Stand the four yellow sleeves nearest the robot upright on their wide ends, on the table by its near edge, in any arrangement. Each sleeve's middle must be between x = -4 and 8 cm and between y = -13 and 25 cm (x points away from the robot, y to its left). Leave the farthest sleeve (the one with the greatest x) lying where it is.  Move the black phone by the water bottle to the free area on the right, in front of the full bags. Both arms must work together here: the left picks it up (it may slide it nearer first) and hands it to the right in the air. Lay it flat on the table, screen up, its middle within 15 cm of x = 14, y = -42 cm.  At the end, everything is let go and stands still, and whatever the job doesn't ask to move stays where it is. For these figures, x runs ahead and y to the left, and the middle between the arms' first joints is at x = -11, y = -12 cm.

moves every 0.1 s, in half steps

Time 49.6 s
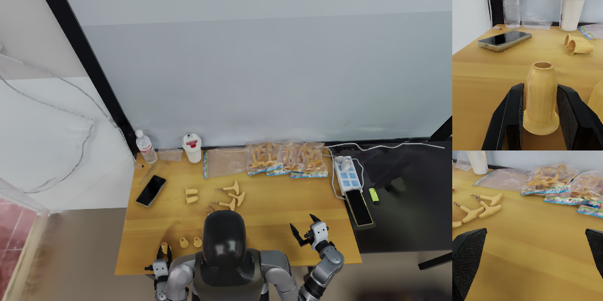C555 R563742338459527587591503542083e553747269 L431772322485509599599499515024e454739250

L506504464506492500490
L508504466504494502490
L506502468504492500490
L504502472504492500490
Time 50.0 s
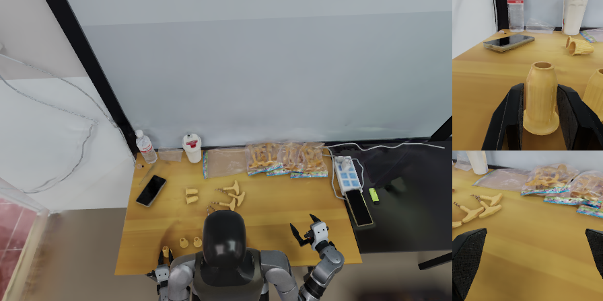C555 R563742338459527587591503542083e553747269 L432773319482504598598500518024e457741251

L503504476502494500490
L499506476502494500490
L499506476502492498490
L498506474500492498490
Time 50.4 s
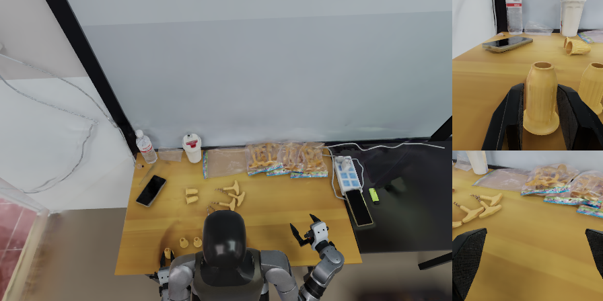C555 R563742338459527587591503542083e553747269 L434774318482501598598501518024e459743253

L494504474500490498490
L493504476500490498490
L493504476502490498490
L491504475500490498490
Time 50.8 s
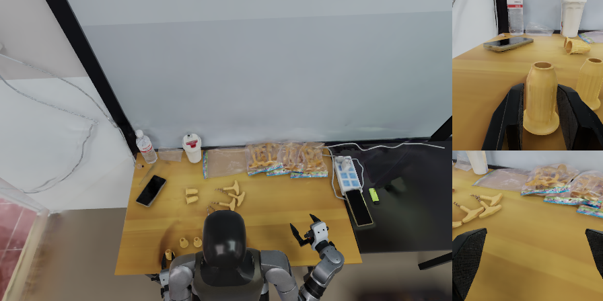C555 R563742338459527587591503542083e553747269 L434775316481499598598501519024e460744254

L489506477500492498490
L491506479498492498490
L489508479498492498490
L491508479498492498490
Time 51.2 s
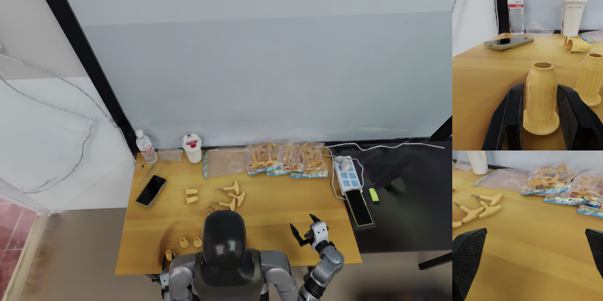C555 R563742338459527587591503542083e553747269 L435776316481498598598501519024e460746255

L489508481498492498490
L489506479496492498490
L489504479496492498490
L489502481498492498490
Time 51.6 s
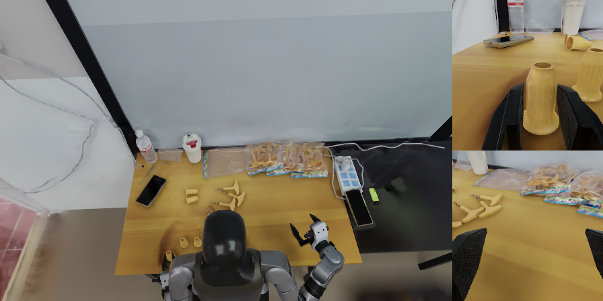C555 R563742338459527587591503542083e553747269 L435777316481499598598501519024e460747256

L489502481498492498490
L489502481496492496490e512494495
L489500479496492496490e514492493
L489500481496492496490
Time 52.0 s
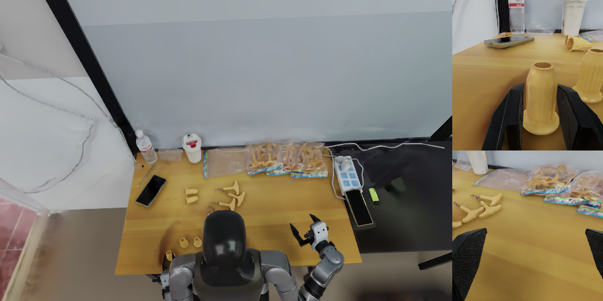C555 R563742338459527587591503542083e553747269 L435778316480498598598501520024e461747256

L489500481496494498522
L491500485498494498522
L496498492500496498514
L498498496
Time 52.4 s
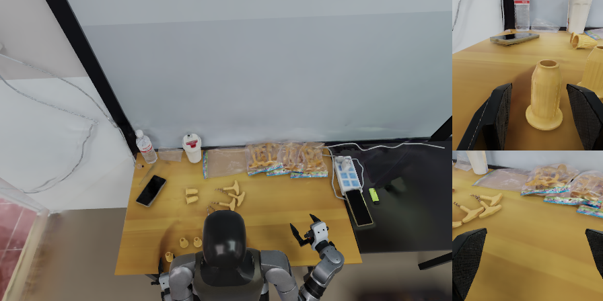C555 R563742338459527587591503542083e553747269 L433778314477500597597500523045e461746255

hold
hold
hold
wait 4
L498470504496508502500
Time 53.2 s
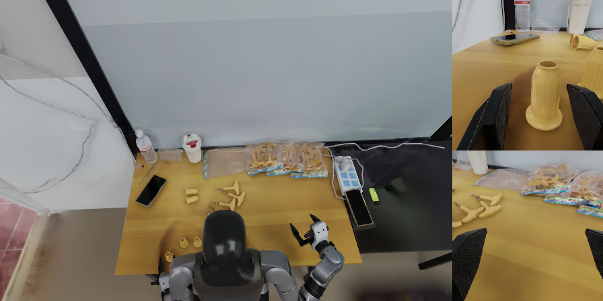C555 R563742338459527587591503542083e553747269 L433777313477500597597500523045e461745254

L497440510494514502500
L504432534488528505500
L515440559485538509500
L513462555485534511500
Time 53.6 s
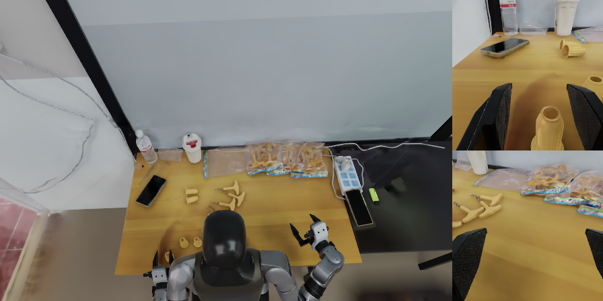C555 R563742338459527587591503542083e553747269 L432767318491507599600504509045e455735248

L511478545487524511500
L508490537487518511500
L508490535487518511500
L506490528489516511500
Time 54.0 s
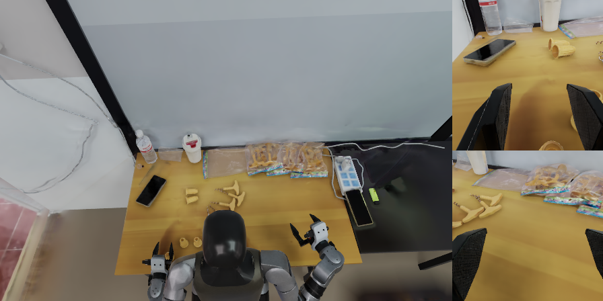C555 R563742338459527587591503542083e553747269 L433764324502514599600508497045e449732248

L506494528489514511500
L506496530489514513500
L508498535489516515500
L508498537491516516500e475506513
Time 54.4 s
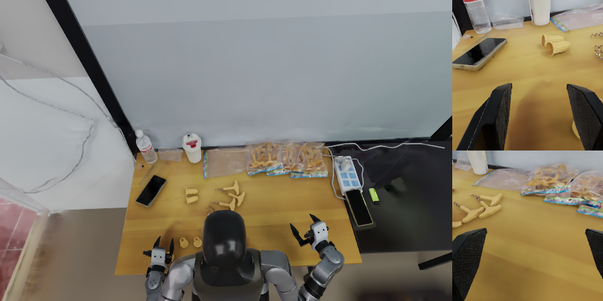C555 R563742338459527587591503542083e553747269 L434764330509521597599512489045e444731249

L506496536491514516500e477506515
L506498534491514516500
L508500535491514516500
L506502534491512516500
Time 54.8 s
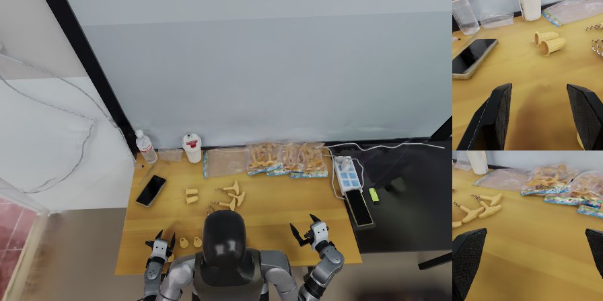C555 R563742338459527587591503542083e553747269 L435764335515527595597516480045e439732252

L506502534491512516500
L504502534491512516500
L502500530493510514500
L502502530495508514500
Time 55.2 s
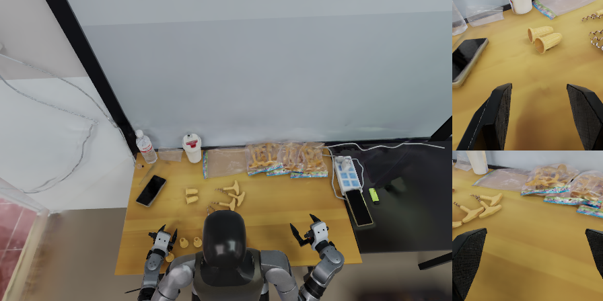C555 R563742338459527587591503542083e553747269 L437765340519534592594519473045e434732255

L502502532495508514500
L506502534493510516500
L506504534491510516500
L506504534493510514500
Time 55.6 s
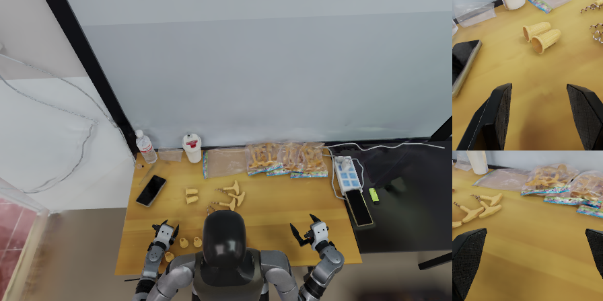C555 R563742338459527587591503542083e553747269 L438767346522541589591524466045e429733261

L504502530495508512500
L504502530493506512500
L504502532491506514500
L506502534491508514500
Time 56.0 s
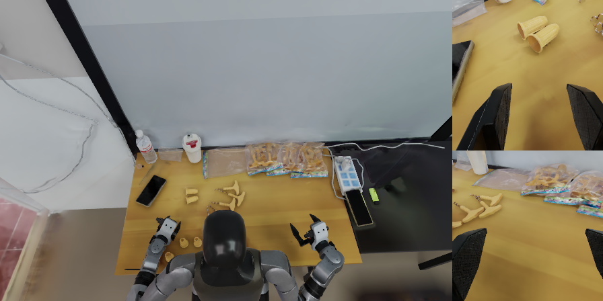C555 R563742338459527587591503542083e553747269 L439768350524548584587528460045e425733267

L506502534493508512500
L506504534493508512500
L500500526495504510500
L498502526493504512500
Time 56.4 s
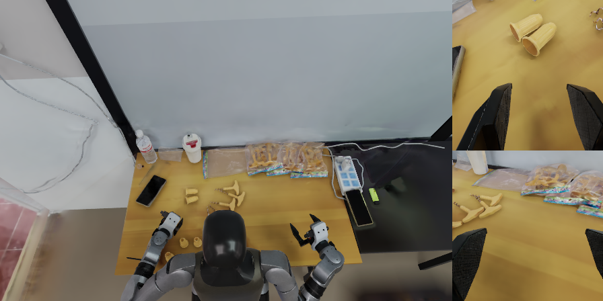C555 R563742338459527587591503542083e553747269 L441770355525554580584530454045e422734274

L502500530491506514500
L506498538491508516500
L504504534489506515500
L500502528491504514500
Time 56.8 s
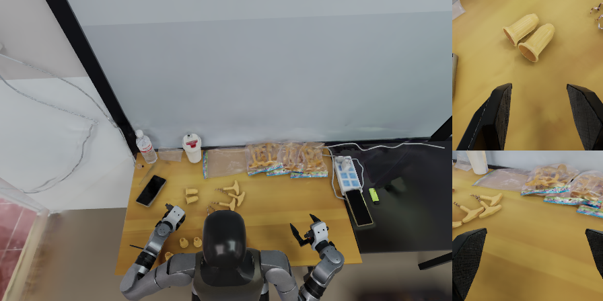C555 R563742338459527587591503542083e553747269 L444771360526561575579532447045e420734282

L498502528489504515500
L500500532489506517500
L502500534487508519500
L500502528487506517500
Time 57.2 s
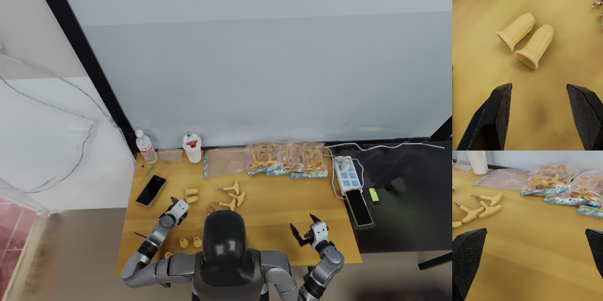C555 R563742338459527587591503542083e553747269 L446772364524569568573534440045e419734292

L500502528485504519494
L500500530485506523494
L498498532485506523500
L493498522489502517500
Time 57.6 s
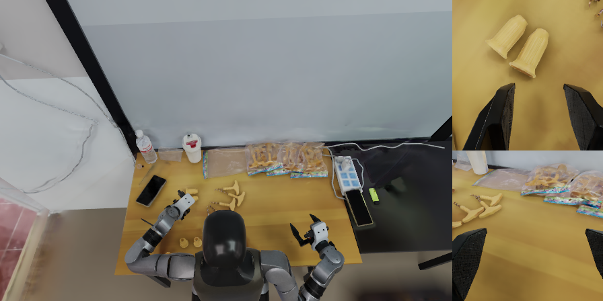C555 R563742338459527587591503542083e553747269 L449773368521579558566532432040e420732303

L491494523491500520500
L492488530491502523500
L492484538493504526500
L484488529495500522500
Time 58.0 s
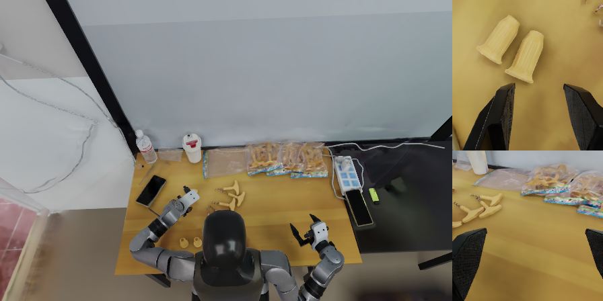C555 R563742338459527587591503542083e553747269 L451774370517585550561531427040e422731311

L484488527495500522500
L488482531497500522500
L490478535497500524500
L488480533497500522500
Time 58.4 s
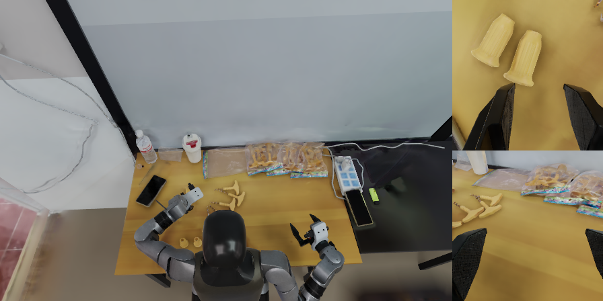C555 R563742338459527587591503542083e553747269 L452775371509591541555530422040e425729318

L484480529501498516500
L486480529503498516495
L490476533503500518495
L492472538503500520500
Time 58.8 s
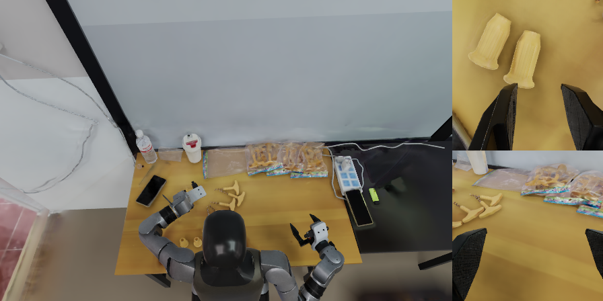C555 R563742338459527587591503542083e553747269 L453775372502594533550528418035e429726324

L488474535503498520500
L488474531503498518500
L490472533503500520500
L490472535501500524500
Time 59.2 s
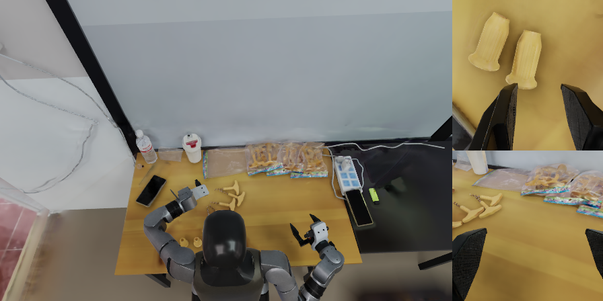C555 R563742338459527587591503542083e553747269 L454775373493596527546527415035e434723329

L492472536500500528500
L486474533503498522500
L486474531502498530500
L488472535500500536500
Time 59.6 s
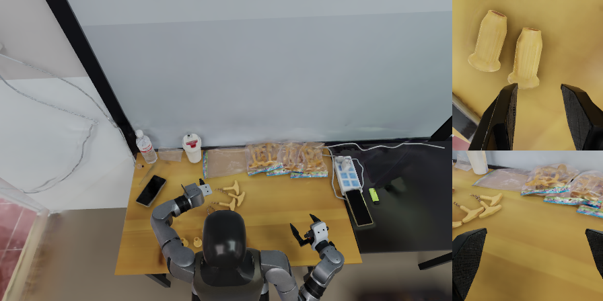C555 R563742338459527587591503542083e553747269 L454776374480596519539526412035e441720334

L488472537497502544500
L474476535499498548500
L476474533506498534500
L478470533511498519500
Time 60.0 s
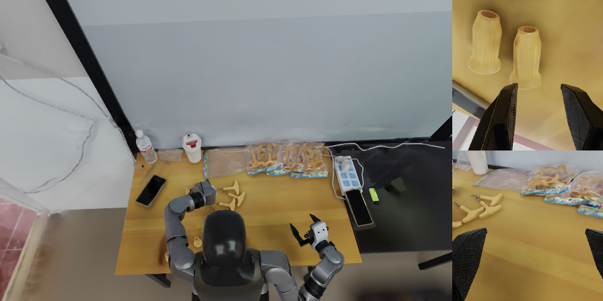C555 R563742338459527587591503542083e553747269 L454777374460591512532526409035e452718339

L486466533516498507500
L496466534516500503500
L498466536516500503500
L498466536516502503500
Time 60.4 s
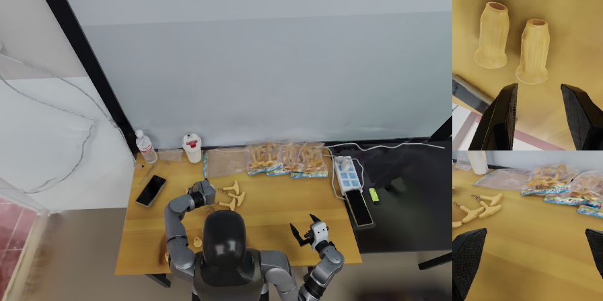C555 R563742338459527587591503542083e553747269 L452775376458590514532529410035e452718339

L498474526512500501500
L499486514506500500500
L500492508
L500496504
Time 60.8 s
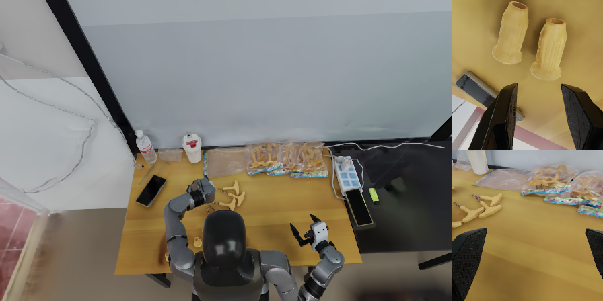C555 R563742338459527587591503542083e553747269 L452773378458589517532532411035e452717339

hold
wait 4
L502510502500502500500
L506522506
L506532508502504500500
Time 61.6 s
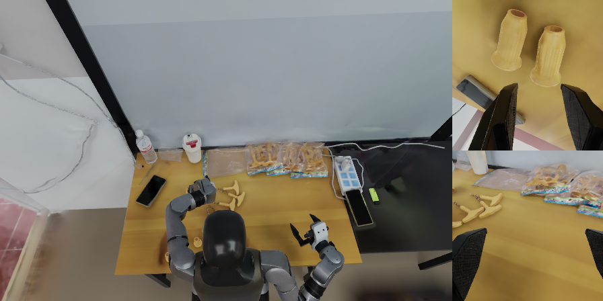C555 R563742338459527587591503542083e553747269 L453775379458589518531532410035e453718339

L504532508
L500532506
L500532504
L498526502
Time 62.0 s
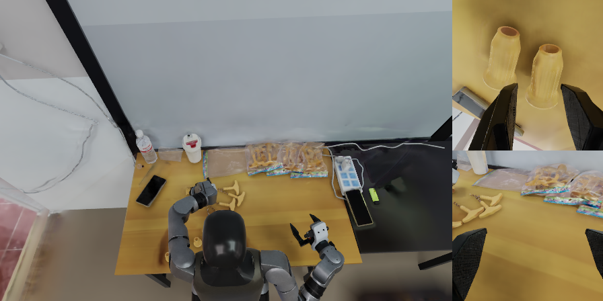C555 R563742338459527587591503542083e553747269 L454781379458589519530533410035e455722339

L498522502
L496522500
L496516500500500500495
L498510500500500500495
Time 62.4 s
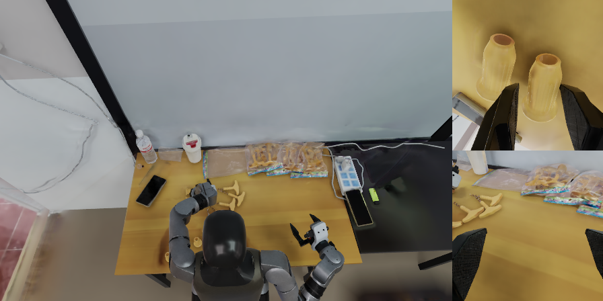C555 R563742338459527587591503542083e553747269 L454783380459589519530533411032e456725338

L498504500500502500481
L498504498498500500483
L498504498498500500490
L498504496498500502490
